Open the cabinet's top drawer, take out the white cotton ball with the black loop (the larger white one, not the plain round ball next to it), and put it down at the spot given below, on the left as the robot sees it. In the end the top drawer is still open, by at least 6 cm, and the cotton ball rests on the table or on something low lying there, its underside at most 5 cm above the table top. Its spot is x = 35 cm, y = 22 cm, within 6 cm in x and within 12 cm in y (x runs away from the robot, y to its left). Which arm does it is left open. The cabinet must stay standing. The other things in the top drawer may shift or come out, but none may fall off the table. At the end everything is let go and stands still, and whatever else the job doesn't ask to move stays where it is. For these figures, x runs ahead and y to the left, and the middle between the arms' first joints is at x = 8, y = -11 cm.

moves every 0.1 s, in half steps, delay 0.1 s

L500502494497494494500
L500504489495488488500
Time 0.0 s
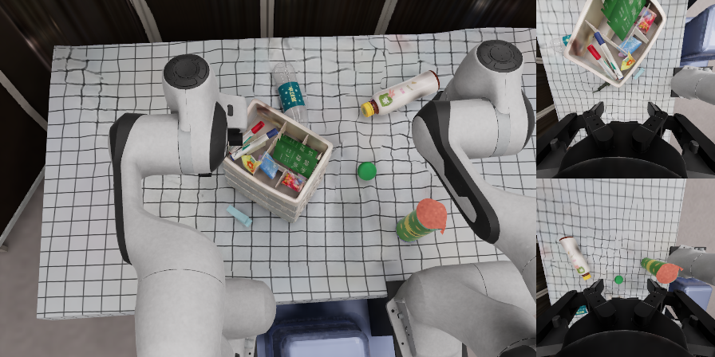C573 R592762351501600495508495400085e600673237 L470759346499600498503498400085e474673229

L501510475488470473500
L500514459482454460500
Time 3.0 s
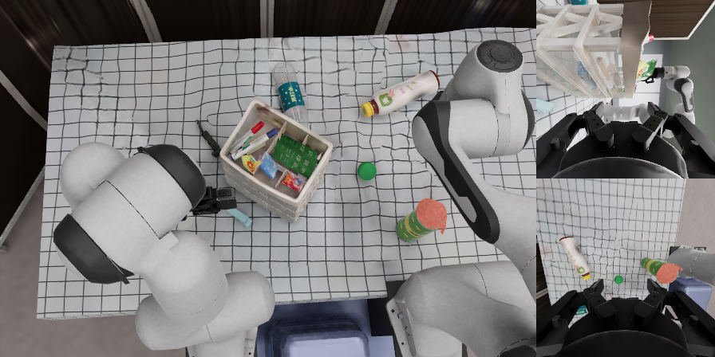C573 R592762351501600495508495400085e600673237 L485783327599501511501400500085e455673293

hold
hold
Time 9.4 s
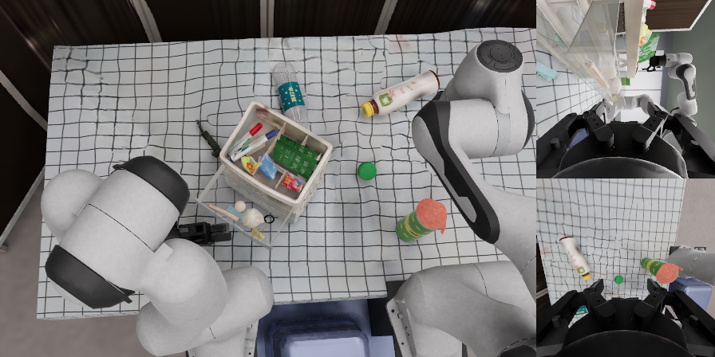C573 R592762351501600495508495400085e600673237 L482785308600502509502400499085e452671286

L487504504496496496500
L487504504496496496500
L487504504496496496500
L487504504496496496500
L488504505
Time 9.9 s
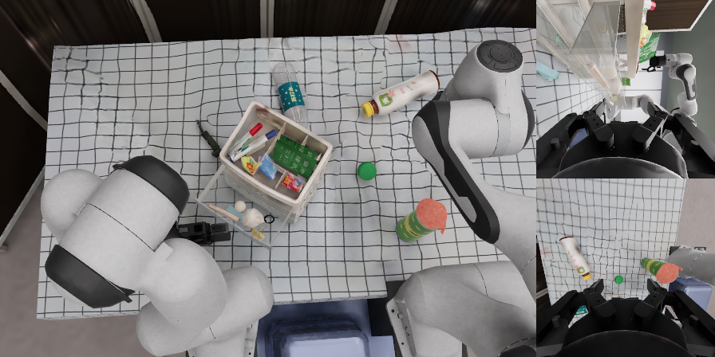C573 R592762351501600495508495400085e600673237 L482785308600502509502400500085e451672287

L491500505
L496500504
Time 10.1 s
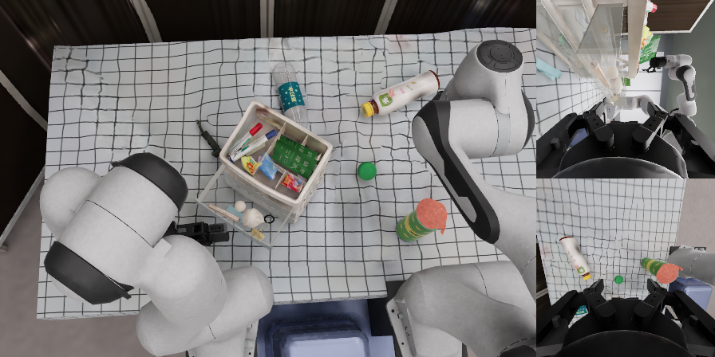C573 R592762351501600495508495400085e600673237 L481786308600501510501400501085e451672288

L498498504
L501498504
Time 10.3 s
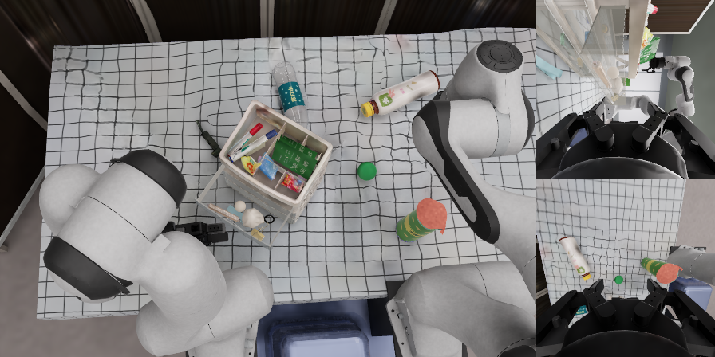C573 R592762351501600495508495400085e600673237 L480786308599500510500400502085e450673290

L503498503
L503498503
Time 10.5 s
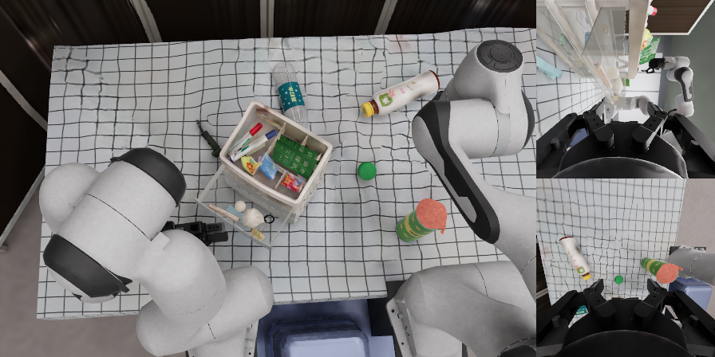C573 R592762351501600495508495400085e600673237 L480786308599500510500400502085e450673290

hold
hold
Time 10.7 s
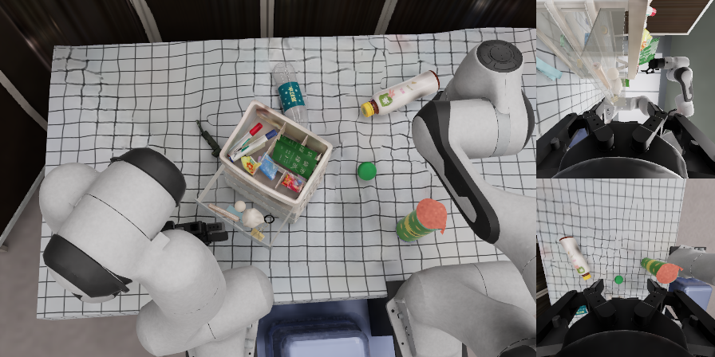C573 R592762351501600495508495400085e600673237 L480786309599500511500400501085e450673290

hold
hold
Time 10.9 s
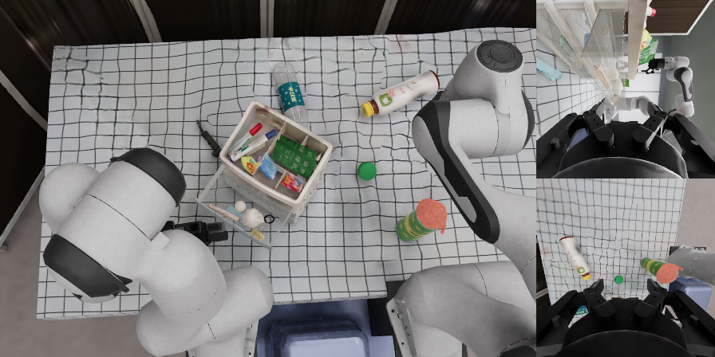C573 R592762351501600495508495400085e600673237 L480786309599500511500400501085e450673290

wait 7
L500480497501502507500
L497462494501502516500
L496440493497506535477
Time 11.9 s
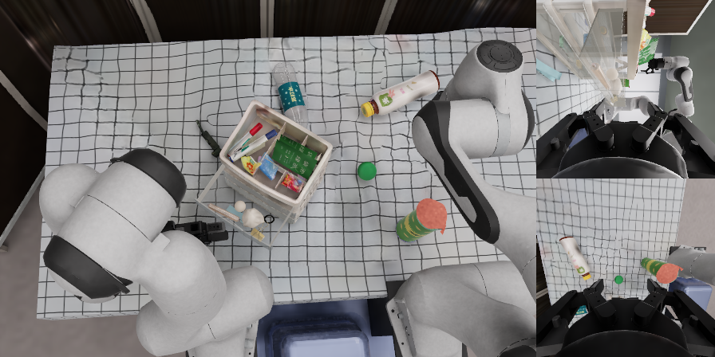C573 R592762351501600495508495400085e600673237 L480785309599500511500400500085e451672288

L495426491494508552477
L500436506493510575481e656496145
